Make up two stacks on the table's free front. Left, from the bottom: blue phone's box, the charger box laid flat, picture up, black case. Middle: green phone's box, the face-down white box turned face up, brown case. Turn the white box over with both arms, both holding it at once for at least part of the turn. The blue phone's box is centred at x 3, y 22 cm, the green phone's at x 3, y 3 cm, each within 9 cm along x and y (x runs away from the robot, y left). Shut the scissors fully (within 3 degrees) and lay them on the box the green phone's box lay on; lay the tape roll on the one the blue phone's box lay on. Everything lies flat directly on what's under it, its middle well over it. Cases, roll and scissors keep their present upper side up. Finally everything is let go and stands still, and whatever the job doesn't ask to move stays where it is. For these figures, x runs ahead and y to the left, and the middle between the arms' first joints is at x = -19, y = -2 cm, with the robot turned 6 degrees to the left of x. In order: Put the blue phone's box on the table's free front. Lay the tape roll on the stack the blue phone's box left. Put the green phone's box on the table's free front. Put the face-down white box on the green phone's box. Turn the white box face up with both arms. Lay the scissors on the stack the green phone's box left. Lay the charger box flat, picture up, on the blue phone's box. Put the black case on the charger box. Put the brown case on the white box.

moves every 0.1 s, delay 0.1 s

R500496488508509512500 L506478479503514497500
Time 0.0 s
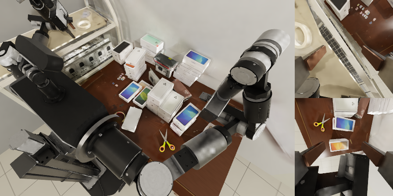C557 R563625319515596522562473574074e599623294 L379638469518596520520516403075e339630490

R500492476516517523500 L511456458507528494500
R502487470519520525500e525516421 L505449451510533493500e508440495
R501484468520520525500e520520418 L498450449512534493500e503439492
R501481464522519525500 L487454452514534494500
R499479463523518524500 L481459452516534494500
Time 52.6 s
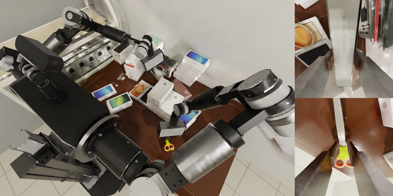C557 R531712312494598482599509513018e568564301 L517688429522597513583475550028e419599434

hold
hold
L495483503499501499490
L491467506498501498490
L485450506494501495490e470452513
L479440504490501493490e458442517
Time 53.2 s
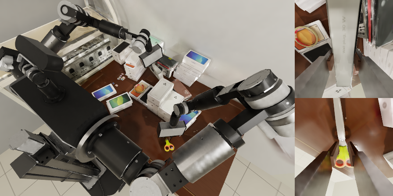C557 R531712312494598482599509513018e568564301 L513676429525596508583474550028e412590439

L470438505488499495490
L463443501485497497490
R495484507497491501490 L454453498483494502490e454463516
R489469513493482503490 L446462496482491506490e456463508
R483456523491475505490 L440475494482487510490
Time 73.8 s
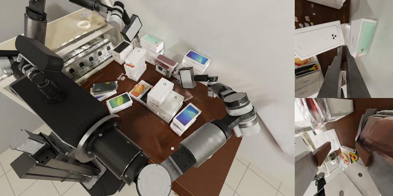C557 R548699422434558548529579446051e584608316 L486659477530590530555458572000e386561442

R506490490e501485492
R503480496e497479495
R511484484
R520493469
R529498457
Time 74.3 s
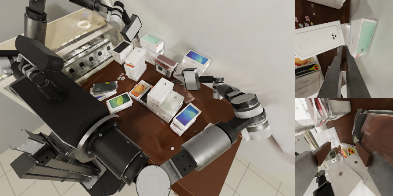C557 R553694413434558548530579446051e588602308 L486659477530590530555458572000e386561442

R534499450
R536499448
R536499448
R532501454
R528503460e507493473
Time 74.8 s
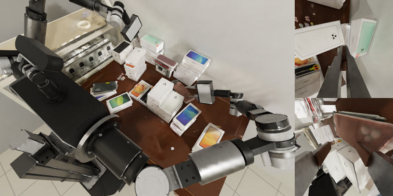C557 R571694386434558548530579446051e596599290 L486659477530590530555458572000e386561442

R516512478e503501490
R505521494
R499524501
R498523504
R498513503
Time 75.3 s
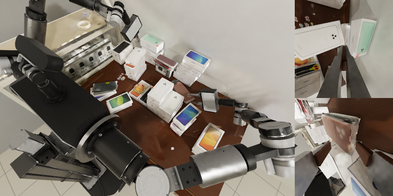C557 R575703381434558548530579446051e598602287 L486659477530590530555458572000e386561442

R499504501
hold
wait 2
R496502506
R492505512
R491506513
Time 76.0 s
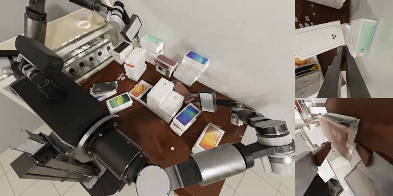C557 R573705384434558548530579446051e598604290 L486659477530590530555458572000e386561442

R492507513
R495501508500500500492
R498494503500500500492
R499486503500501500489
R498481503500501500491
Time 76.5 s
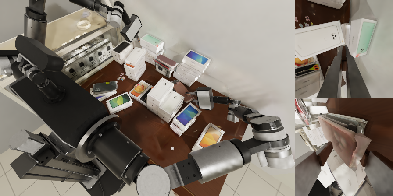C557 R571704388434558549530579446039e597604292 L486659477530590530555458572000e386561442

R497474505500500500488
R497469507500500500491
R495469510500500500490
R493470513500500500492
R494475511500500500475
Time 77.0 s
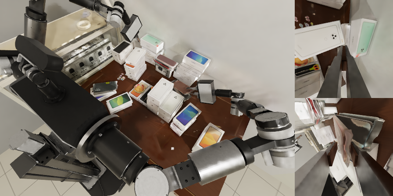C557 R568689392434558549529579446022e594595292 L486659477530590530555458572000e386561442

R496480508500500500478e491486505
R499485501500500500487e494487501
R502487495500500500489
R505484492500500500489
R507481490500500500489
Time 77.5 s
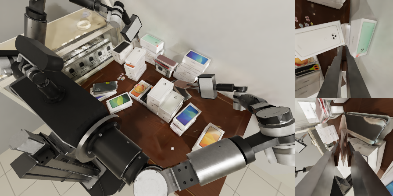C557 R568680392434557548530579446012e592589292 L486659477530590530555458572000e386561442

R504488494
R501497498
hold
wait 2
R492486508504499503490
R483473516509498506490
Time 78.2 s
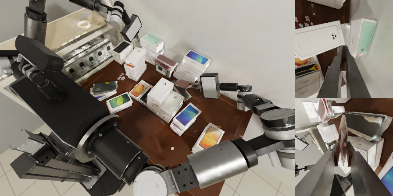C557 R568674392433555550528581449012e591587290 L486659477530590530555458572000e386561442

R468467518512493505490
R456464518513488504490
R444474512510481500490
R437486504507476496490
R434496497504473493490
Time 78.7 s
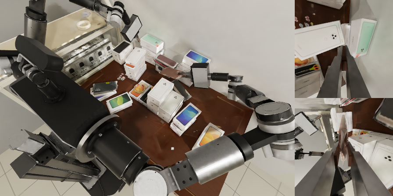C557 R542660399418544538536590474012e586586299 L486659477530590530555458572000e386561442

R433503493501472491490e462488548
R434508491499472491490e455489551
R435512489497472490490
R435515488496472491490
R435517488495473492490
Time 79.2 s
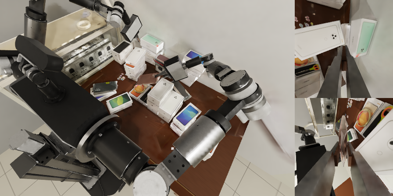C557 R507664393419558491558581497012e564585323 L486659477530590530555458572000e386561442

R435519489495474494490
R435520490494475495490
R436522492494478498490
R435522494494480501490
R448523496495485502490
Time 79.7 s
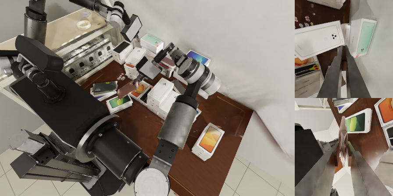C557 R474675388435559452560578515012e538596345 L486659477530590530555458572000e386561442

R461524498497490502490
R480526499498495501506
R494528499
R500522499
R500515500
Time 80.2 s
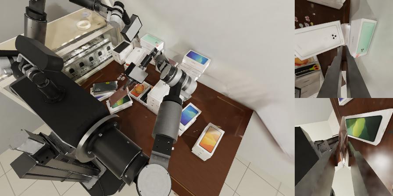C557 R464688387439556445558580518012e526612353 L486659477530590530555458572000e386561442

R503513501500500500509
R507514502e508515501
R507522502500500500514e508522502
R505528502500500500506
R505531501500500500510
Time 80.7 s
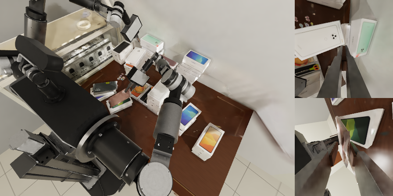C557 R466698388439557445558580518022e527621354 L486659477530590530555458572000e386561442

R505532501500500501509
R508519502
R512506504
R514501505
R514501505
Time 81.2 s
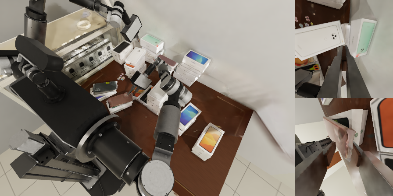C557 R472706390439556445557580518031e528629354 L486659477530590530555458572000e386561442

R513490504
R511479503
R507471503
R504466502
R502470501
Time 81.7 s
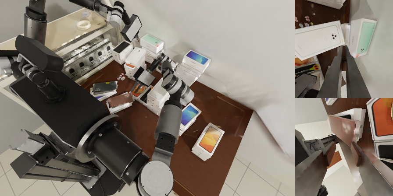C557 R476695391439556444557580518031e529625354 L486659477530590530555458572000e386561442

R501476501
R500488500
R500497500
hold
hold
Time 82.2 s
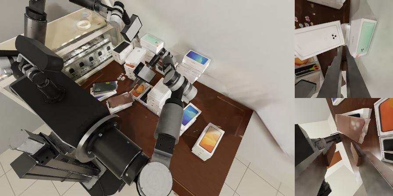C557 R477689391439556445557580518031e530619353 L486659477530590530555458572000e386561442

L500500500500500500540
L500500500500500500540
L500500500500500500523
hold
hold
hold
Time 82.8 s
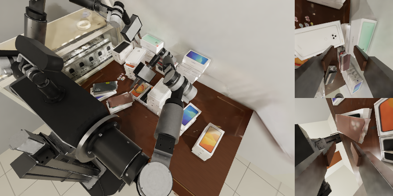C557 R477689391439556445557580518031e530619353 L486659477530590530555458572040e386561442

hold
hold
hold
hold
hold
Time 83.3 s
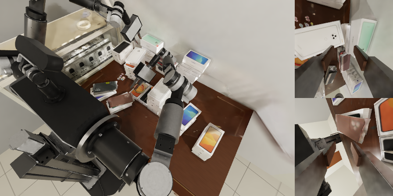C557 R477689391439556445557580518031e530619353 L486659477530590530555458572040e386561442

hold
hold
hold
hold
hold
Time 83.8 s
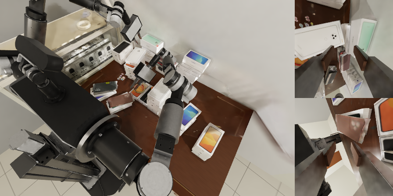C557 R477689391439556445557580518031e530619353 L486659477530590530555458572040e386561442

done
